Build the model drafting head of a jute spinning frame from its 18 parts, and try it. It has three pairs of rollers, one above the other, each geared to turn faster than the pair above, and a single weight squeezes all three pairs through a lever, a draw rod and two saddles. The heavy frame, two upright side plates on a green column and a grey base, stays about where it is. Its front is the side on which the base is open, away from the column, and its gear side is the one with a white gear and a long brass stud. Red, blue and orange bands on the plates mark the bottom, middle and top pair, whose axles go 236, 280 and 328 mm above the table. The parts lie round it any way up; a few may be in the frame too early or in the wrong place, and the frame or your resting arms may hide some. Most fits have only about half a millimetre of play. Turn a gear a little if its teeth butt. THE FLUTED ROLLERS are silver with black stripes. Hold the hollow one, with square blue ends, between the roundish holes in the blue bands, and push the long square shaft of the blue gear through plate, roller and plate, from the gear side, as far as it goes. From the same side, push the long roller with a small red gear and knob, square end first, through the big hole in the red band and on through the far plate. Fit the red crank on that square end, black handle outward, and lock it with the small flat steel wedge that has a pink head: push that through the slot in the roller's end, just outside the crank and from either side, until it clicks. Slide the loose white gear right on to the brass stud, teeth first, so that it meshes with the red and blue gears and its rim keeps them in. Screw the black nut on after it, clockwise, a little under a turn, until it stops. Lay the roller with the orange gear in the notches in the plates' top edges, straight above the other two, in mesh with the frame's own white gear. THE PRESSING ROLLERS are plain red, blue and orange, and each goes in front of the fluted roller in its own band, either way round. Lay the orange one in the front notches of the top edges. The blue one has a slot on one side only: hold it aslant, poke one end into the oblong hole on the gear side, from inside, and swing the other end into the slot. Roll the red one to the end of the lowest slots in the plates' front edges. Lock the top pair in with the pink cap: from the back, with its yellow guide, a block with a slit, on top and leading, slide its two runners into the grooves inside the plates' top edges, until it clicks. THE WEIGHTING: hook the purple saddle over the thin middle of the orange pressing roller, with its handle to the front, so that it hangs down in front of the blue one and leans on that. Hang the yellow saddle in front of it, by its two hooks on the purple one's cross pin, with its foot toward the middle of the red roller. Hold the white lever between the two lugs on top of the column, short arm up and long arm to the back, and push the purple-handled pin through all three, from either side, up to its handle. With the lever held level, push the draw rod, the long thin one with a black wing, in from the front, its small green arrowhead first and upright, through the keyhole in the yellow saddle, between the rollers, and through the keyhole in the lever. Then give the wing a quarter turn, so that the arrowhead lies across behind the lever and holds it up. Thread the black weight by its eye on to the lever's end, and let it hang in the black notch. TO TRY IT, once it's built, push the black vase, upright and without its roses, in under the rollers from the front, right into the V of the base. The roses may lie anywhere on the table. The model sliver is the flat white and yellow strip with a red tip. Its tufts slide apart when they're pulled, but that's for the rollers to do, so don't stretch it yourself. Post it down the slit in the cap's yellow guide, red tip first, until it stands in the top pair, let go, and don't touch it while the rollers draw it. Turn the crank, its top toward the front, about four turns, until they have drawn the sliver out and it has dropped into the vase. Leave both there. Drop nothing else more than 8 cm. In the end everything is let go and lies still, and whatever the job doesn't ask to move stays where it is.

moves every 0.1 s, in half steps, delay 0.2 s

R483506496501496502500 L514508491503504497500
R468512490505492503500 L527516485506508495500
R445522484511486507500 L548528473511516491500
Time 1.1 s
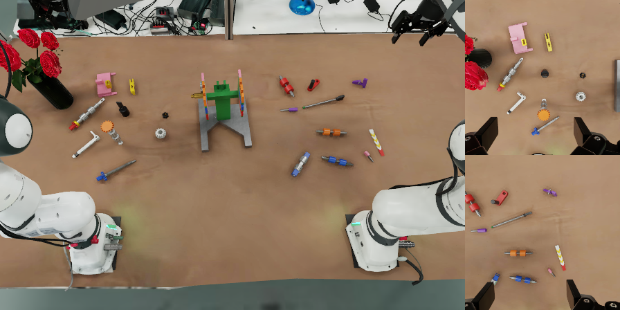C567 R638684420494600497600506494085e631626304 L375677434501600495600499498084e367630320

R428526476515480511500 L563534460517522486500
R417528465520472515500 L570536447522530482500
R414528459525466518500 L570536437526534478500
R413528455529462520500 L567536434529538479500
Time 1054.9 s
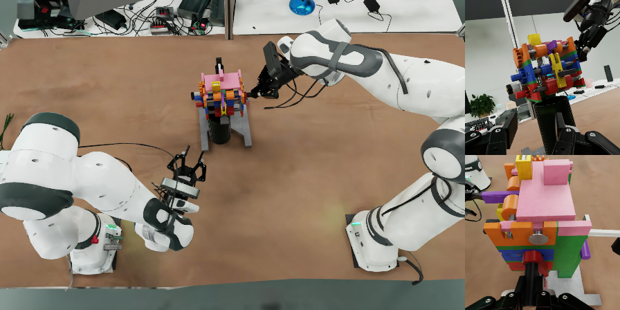C567 R518723400433574490487502599017e616629311 L467738358537485592591526468044e404635303

R505510481505506503490
R503510485505506503490
R504512483505506503490
R503514482504506505490
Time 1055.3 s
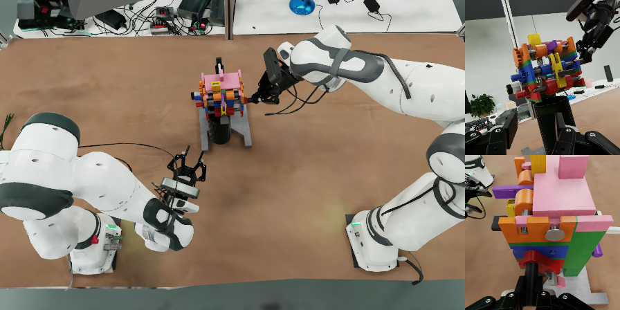C567 R518724397434574490487502599017e617628309 L467738358537485592591526468044e404635303

R505516481504506505490
R504514483504506505490
R503510487507506505490
R502508490507504505490
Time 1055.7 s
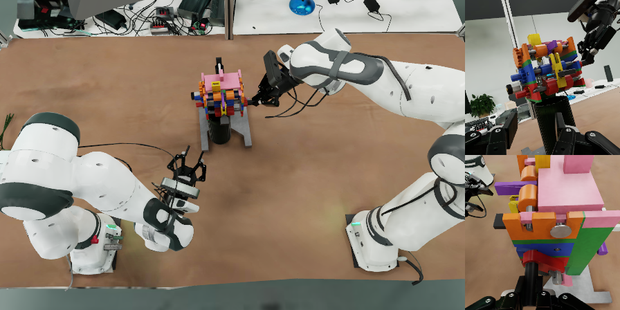C567 R519726396434575490488503599017e618628309 L467738358537485592591526468044e404635303

R504506492507504505490
R502504493507504505490
R502504493507504505490
R503504495507504505490
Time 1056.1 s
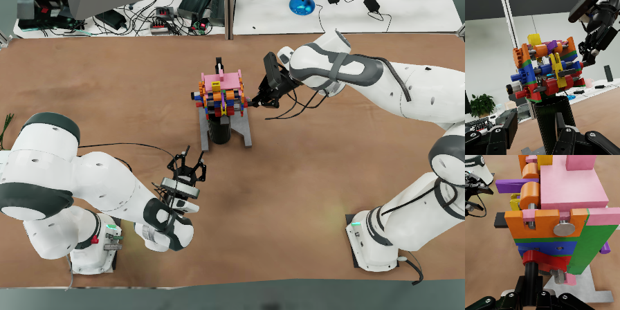C567 R519726395434575490488503599017e618628308 L467738358537485592591526468044e404635303

R503504495507504505490
R503504495507504505490
R503504495507504505490
R503502495507504505490
R503502495505504503490
R502500496
R502500496
R502500496
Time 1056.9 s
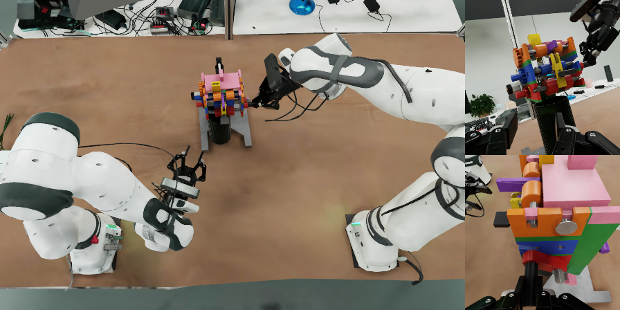C567 R519727395433574493489500599017e618628308 L467738358537485592591526468044e404635303

R502500496
R502500496
R502498496
R502498496
R502498496
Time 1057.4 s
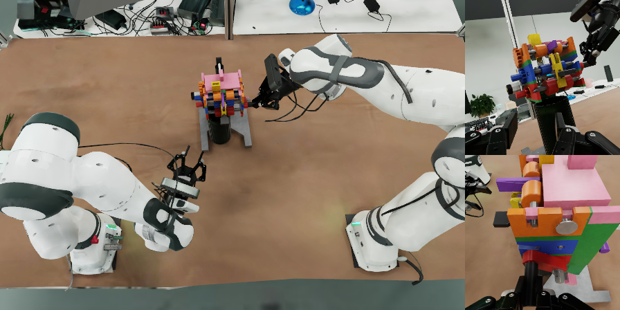C567 R519727395433574493490500599017e618628308 L467738358537485592591526468044e404635303

R503498497
R503498497
R503498497
R502512490
R503526485
R504542483
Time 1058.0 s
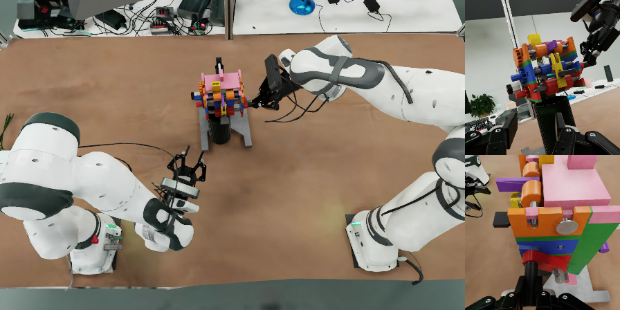C567 R519727395433574494490500600017e619628307 L467738358537485592591526468044e404635303

R503550485
R503556495
R501562502
R502566512
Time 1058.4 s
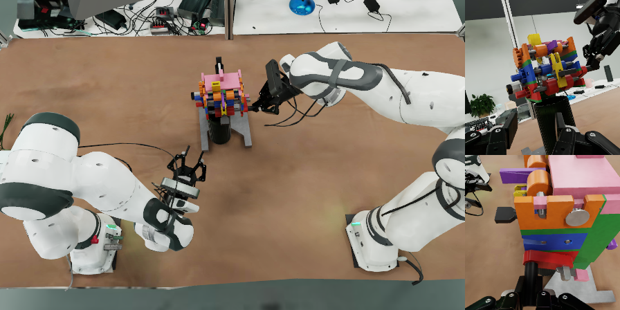C567 R519731392432573495491499600017e618628308 L467738358537485592591526468044e404635303

R499568521
R500566534
R497562544
R498556557
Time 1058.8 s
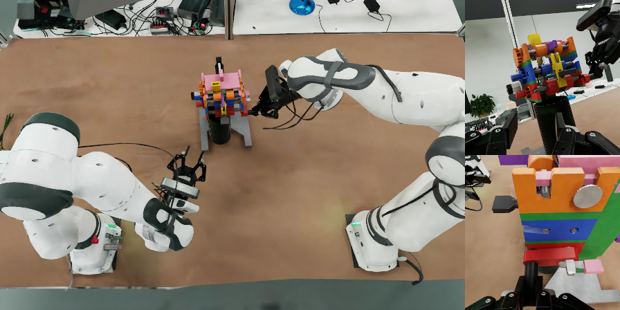C567 R519738392431573494490499600017e615629310 L467738358537485592591526468044e404635303

R495552566
R495542575
R494532583
R492518587
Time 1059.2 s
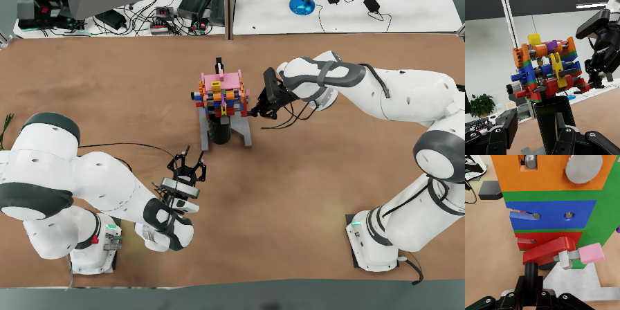C567 R519743396433574494490499599017e611631314 L467738358537485592591526468044e404635303

R493506592
R491492593
R490480594
R489466590
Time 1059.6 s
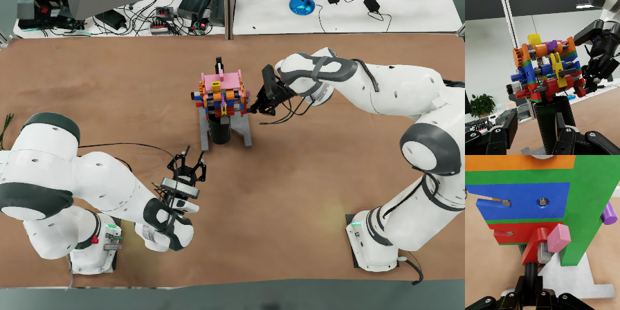C567 R519746402433574493490500600017e608633319 L467738358537485592591526468044e404635303

R488454586
R489442577
R488432567
R489424553
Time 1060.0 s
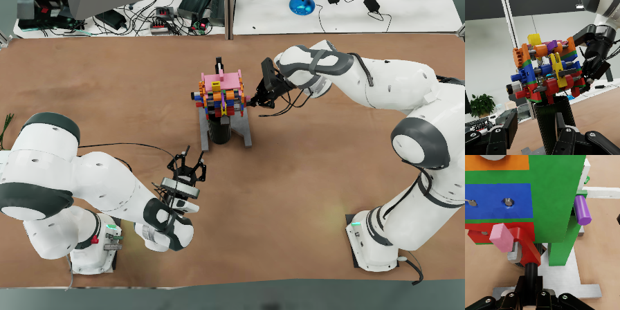C567 R518745410433574494490499599017e606635322 L467738358537485592591526468044e404635303

R491420536
R494422515493498501490
R497428500494496499490
R500438487493496498490
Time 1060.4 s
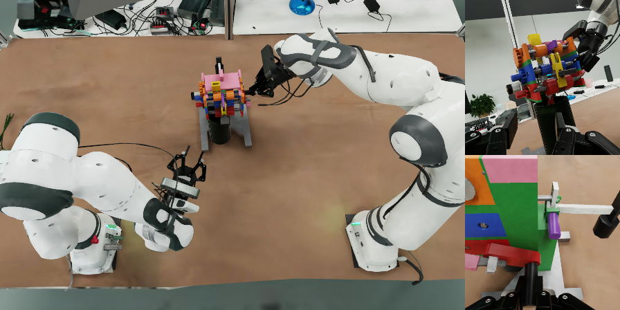C567 R517736417432573496492497600017e607635322 L467738358537485592591526468044e404635303

R502446480495496497490
R503454472493498495490
R506460466493500495490
R506466461496500495490
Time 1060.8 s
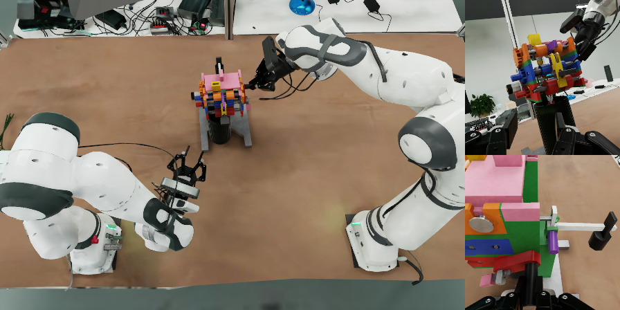C567 R517727415431572495490498599017e610633319 L467738358537485592591526468044e404635303

R508470454496500495490
R507476450496500495490
R508484447498500494490
R508494447498500494490
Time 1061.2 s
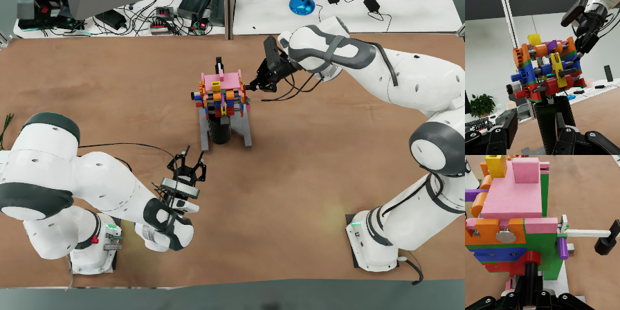C567 R517722409430572494490499599017e614630315 L467738358537485592591526468044e404635303

R509502448499502493490
R509510451499502493490
R508516454499502493490
R507524458498502494490
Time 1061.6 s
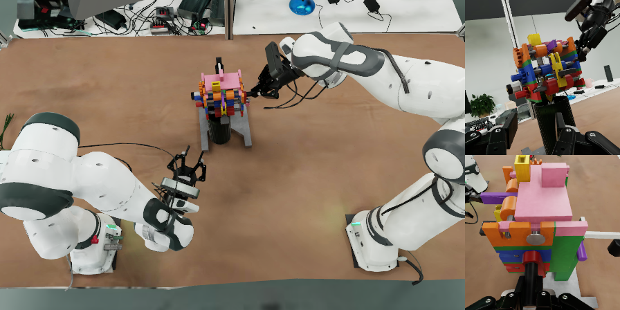C567 R518722401431572493489499599017e617628310 L467738358537485592591526468044e404635303

R506528464
R507534471
R505538475
R504542483
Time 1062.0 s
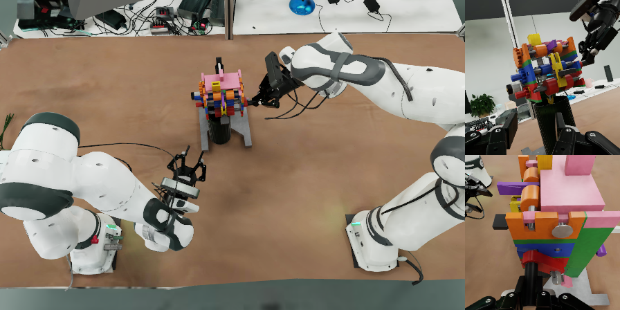C567 R519727395432573492489500599017e618628308 L467738358537485592591526468044e404635303

R504546489
R503552497
R503560503
R502566512
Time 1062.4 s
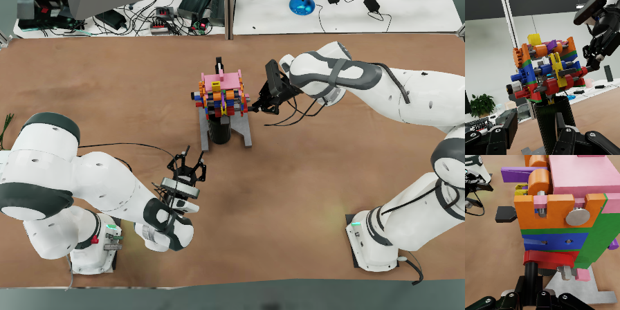C567 R519731392432573494490499599017e618628308 L467738358537485592591526468044e404635303

R499568521
R498566533
R497562544
R496556555
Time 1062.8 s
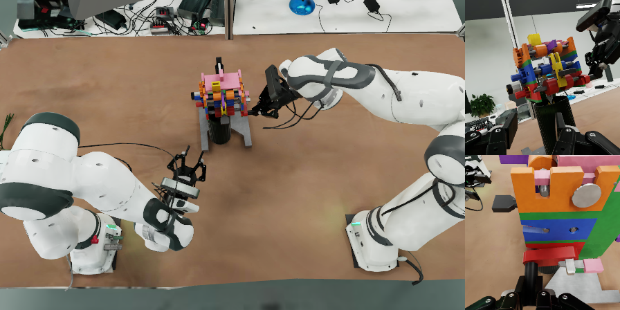C567 R519738393431572493490500599017e615629311 L467738358537485592591526468044e404635303

R496550564
R493540573
R494532580
R492518584
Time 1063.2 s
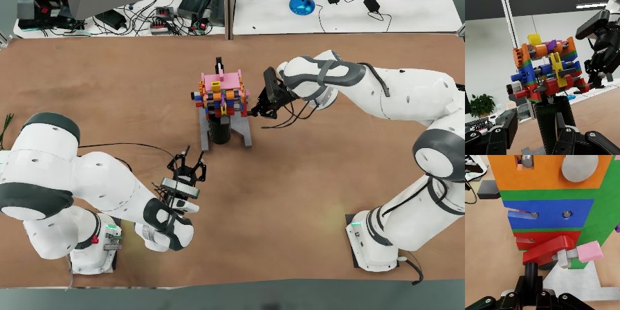C567 R519743396433573493489500599017e611631315 L467738358537485592591526468044e404635303

R492506590
R491500577
R492490575
R491482570
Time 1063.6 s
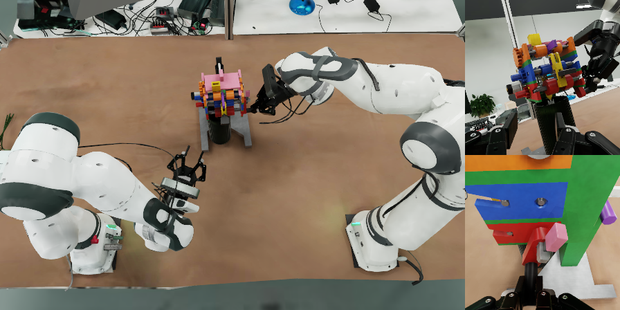C567 R519746403433573493490501600017e608633319 L467738358537485592591526468044e404635303

R491478567
R490478557
R492468559
R490458560
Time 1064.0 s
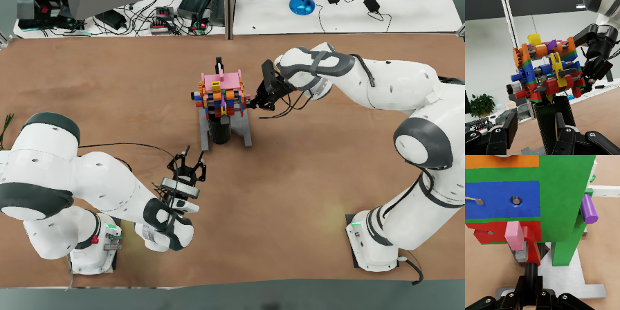C567 R518746407433574493490500600017e607634322 L467738358537485592591526468044e404635303

R491460552
R492464543
R493470532
R495476522
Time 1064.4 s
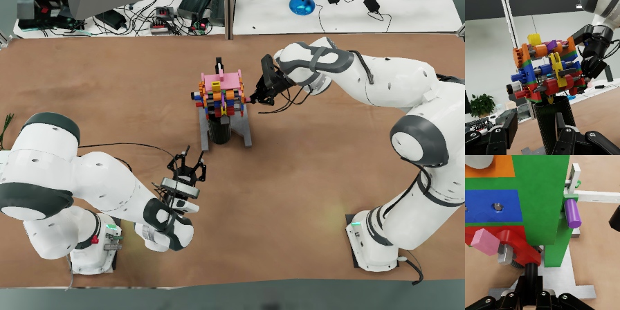C567 R518744412432574495490498599017e606635323 L467738358537485592591526468044e404635303

R496482517
R495486512
R496488511494498499490
R495488509
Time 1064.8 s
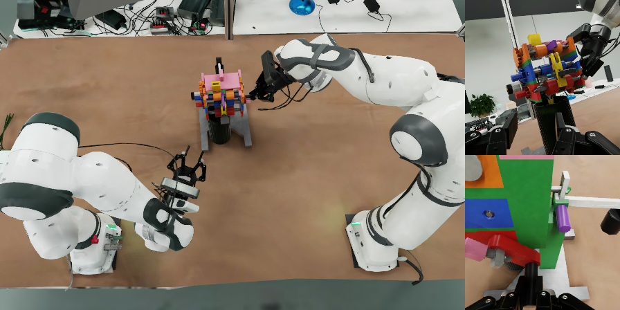C567 R518742414432573495491498600017e607635324 L467738358537485592591526468044e404635303

R497492505
hold
R496504498
R497506497
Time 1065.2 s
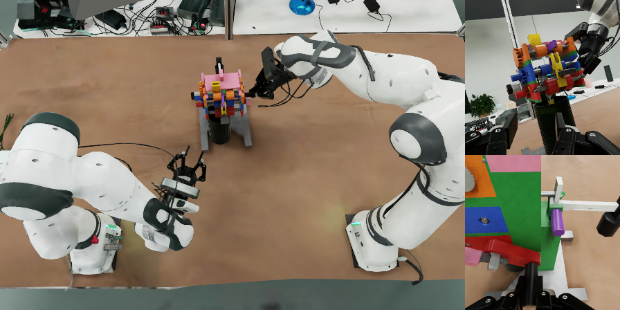C567 R517740415432573495491499600017e607636324 L467738358537485592591526468044e404635303

R497506497
R497506497
R497506497
R497506497
R497506497
R497506497
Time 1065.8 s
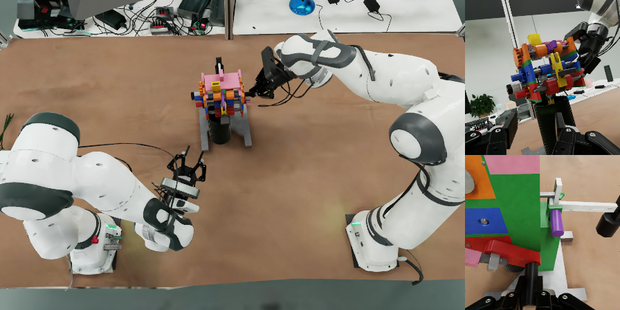C567 R517740415432573494491499600017e607636324 L467738358537485592591526468044e404635303

R497506497
R497506497
R497506497
R497504497
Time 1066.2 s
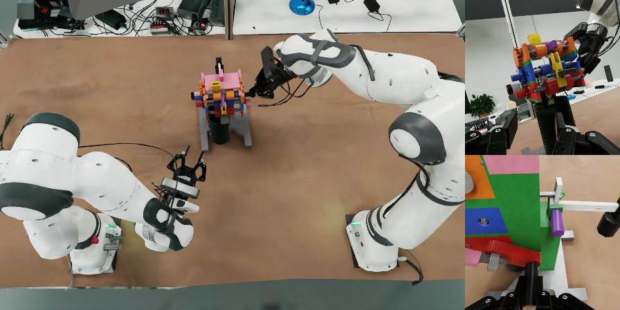C567 R517740415432573493490500600017e607636325 L467738358537485592591526468044e404635303

hold
hold
hold
hold
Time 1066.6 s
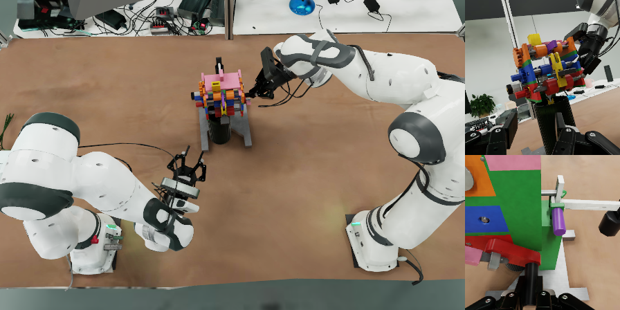C567 R517741415432573493490500599017e606636325 L467738358537485592591526468044e404635303

hold
R498486507
R496472514
R497456515
R497444515
R498438507
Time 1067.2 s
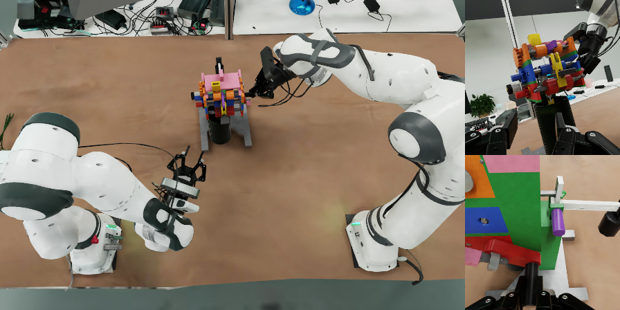C567 R517739416433574493489500599017e607636325 L467738358537485592591526468044e404635303

R500434500
R503434487
R503436479
R506442469
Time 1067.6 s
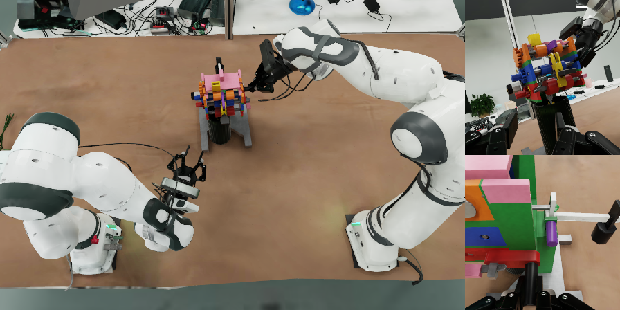C567 R517732417433574493489500599017e608635324 L467738358537485592591526468044e404635303

R506444461
R507450452
R508456444
R509466438
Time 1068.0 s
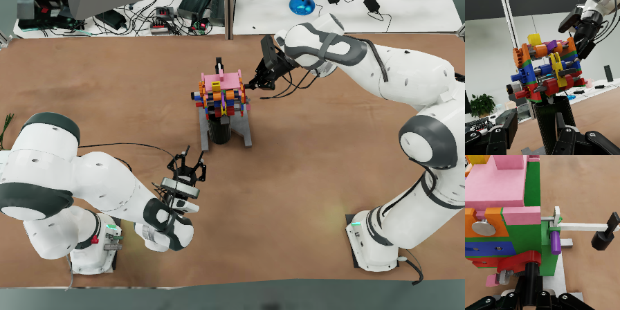C567 R517726414433574492489500599017e611633320 L467738358537485592591526468044e404635303

R509474435
R509486435
R509496435
R510508440
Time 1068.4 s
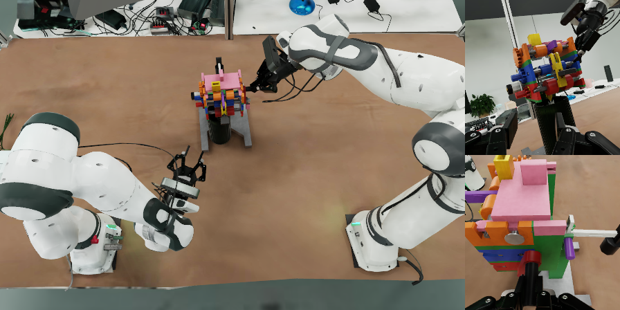C567 R517722406432573491488501599017e614630314 L467738358537485592591526468044e404635303

R508516444503506500490
R507524450503506500490
R508530457504508502490
R506536466504508502490
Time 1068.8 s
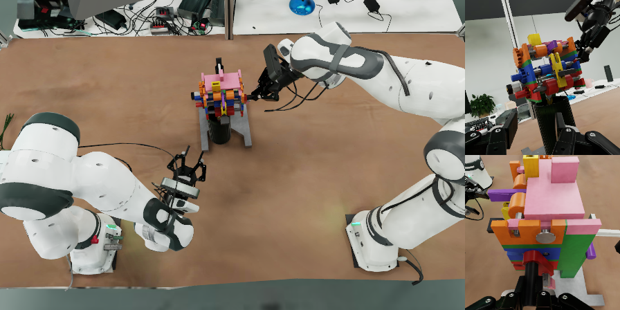C567 R518724398434574490486502599017e617628310 L467738358537485592591526468044e404635303

R505538472505508503490
R504542483507506505490
R504542489507506505490
R504546499505504506490
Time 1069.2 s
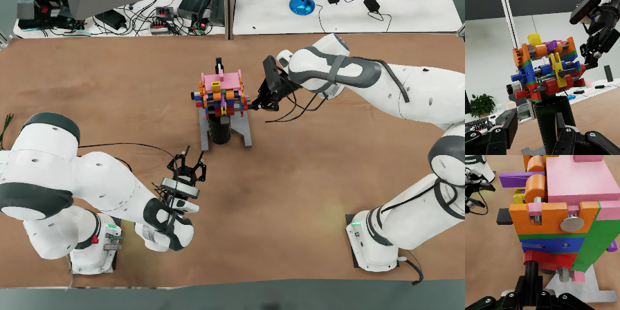C567 R519730393435575490488503599017e617628309 L467738358537485592591526468044e404635303

R503550503505504506490
R502554514505504503490
R502558522505504503490
R500554531505504503490
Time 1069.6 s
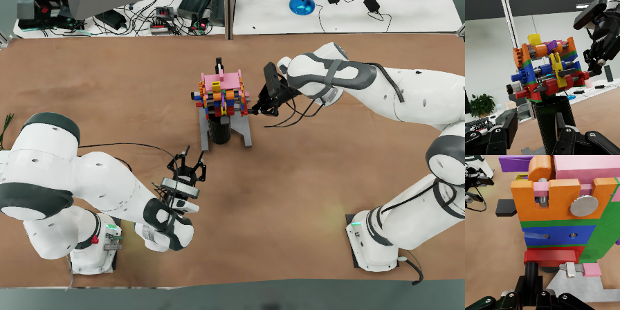C567 R519736392433574490488502599017e616629310 L467738358537485592591526468044e404635303

R498552541505504503490
R498544548505502503490
R498536551507502502490
R498528551505504503490
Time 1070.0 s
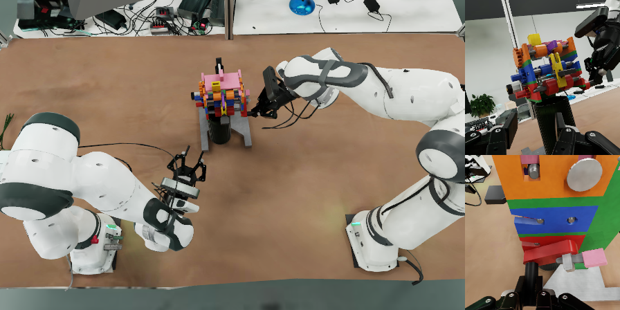C567 R519742394433574491489502599017e613630314 L467738358537485592591526468044e404635303

R499520543505504503490
R499512540505504503490
R499508540505504503490
R500506541505504503490
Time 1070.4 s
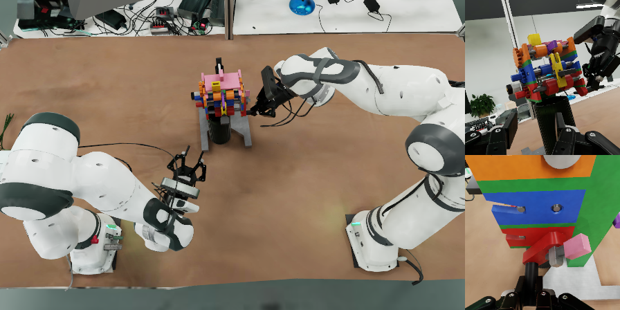C567 R518745398434574491489502599017e610632317 L467738358537485592591526468044e404635303

R500506544505502503490
R500504547505502503490
R500502541505502503490
R499500537505502503490
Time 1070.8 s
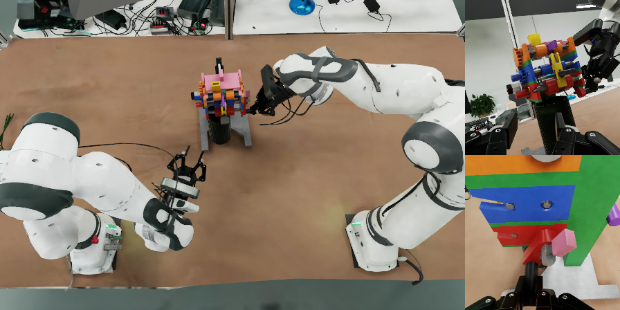C567 R518746400434575491489502599017e609633319 L467738358537485592591526468044e404635303

R502498530507502505490
R502498527507502505490
R502498524505502503490
R502498524505502503490
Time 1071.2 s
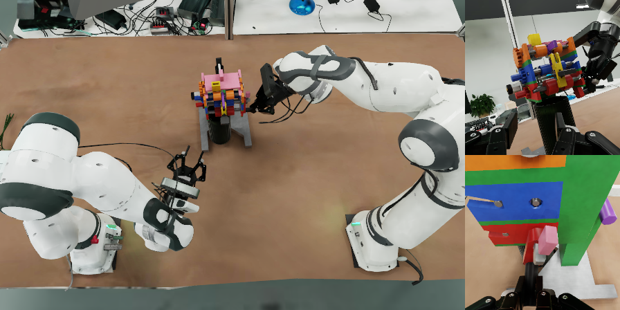C567 R518747402434574491489502599017e609633320 L467738358537485592591526468044e404635303

R502498524505502503490
R502498524505502503490
R502498524505502503490
R502498524505502503490
R501496523504502505490
R500496518
R499496511
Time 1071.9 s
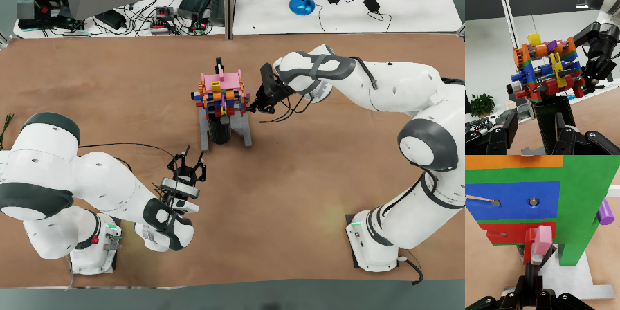C567 R518747403434574492489501599017e608634321 L467738358537485592591526468044e404635303

R499496506
R500496503
hold
hold
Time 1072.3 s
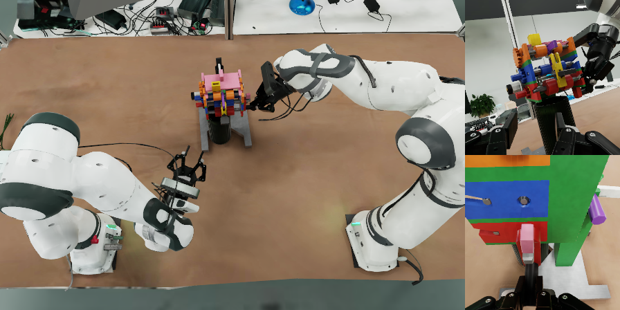C567 R518747405433574493489500599017e608634321 L467738358537485592591526468044e404635303

hold
hold
hold
hold
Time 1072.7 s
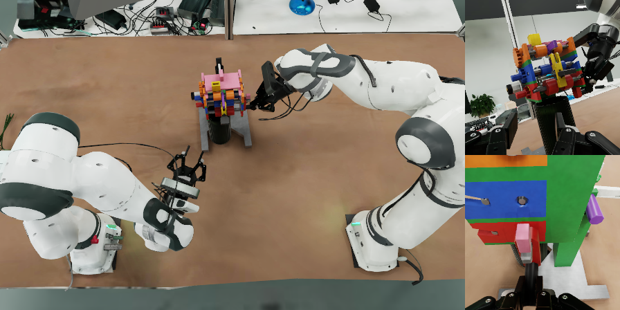C567 R518746405432573493490500599017e608634321 L467738358537485592591526468044e404635303

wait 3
R500496497
R502494499
R502494499500500500533
R502494499500500500533
R502494499500500500533
R502496496500500500524
R505502493499500498512
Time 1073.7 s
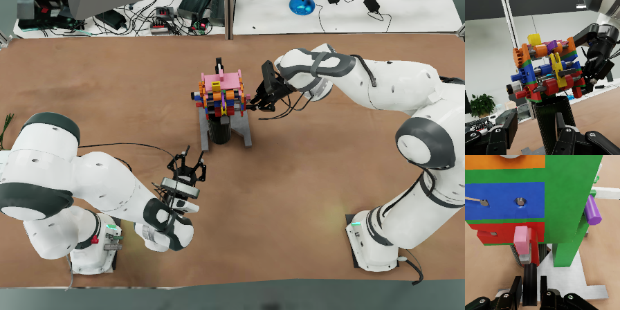C567 R518745406432573494490500599038e608634321 L467738358537485592591526468044e404635303

R504506492
R504506492
R505506493
R505506493
R505506493
R505506493
R505506493
R505506493
R505506493
R505506493
R505506493
R505504496
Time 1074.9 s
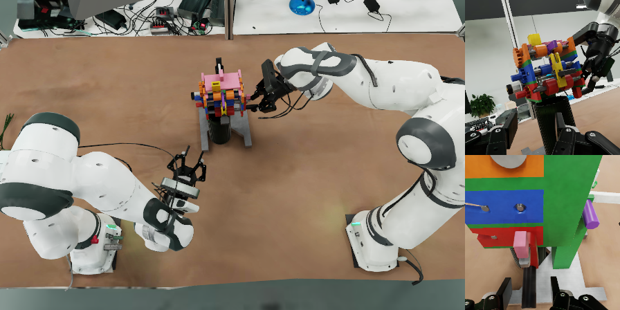C567 R518745406432573493490500599050e608634321 L467738358537485592591526468044e404635303

R503502497
hold
hold
R513486500
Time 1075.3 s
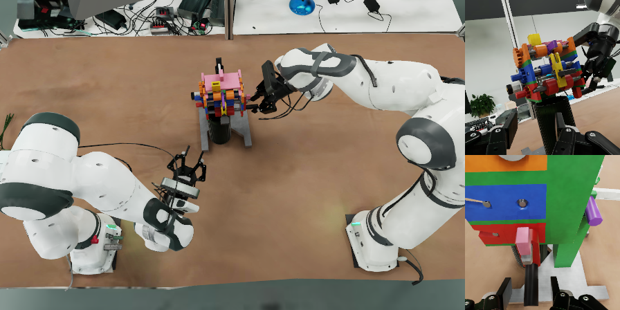C567 R518746405432573493490500599050e609633321 L467738358537485592591526468044e404635303

R524474501
R542456504
R558442504
R573426504
R583416503
R585414502
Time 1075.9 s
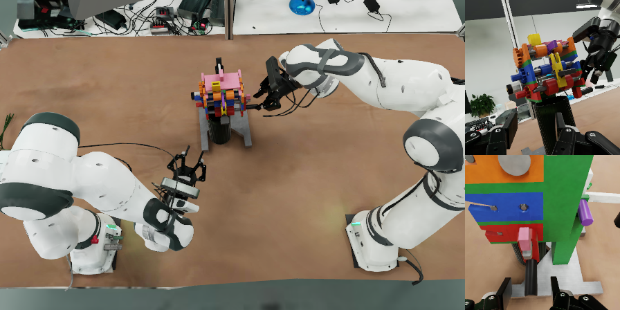C567 R524739406432573493490500600050e613631317 L467738358537485592591526468044e404635303

R582416502
R571430501
R560444500
R538468499
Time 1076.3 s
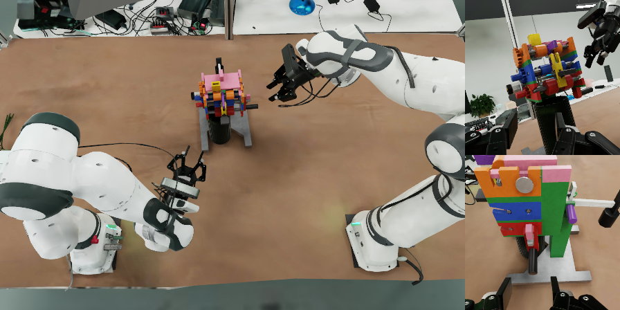C567 R536726407432573493490500600050e620628311 L467738358537485592591526468044e404635303

R523486499
R510498499
R506504501
R504502502
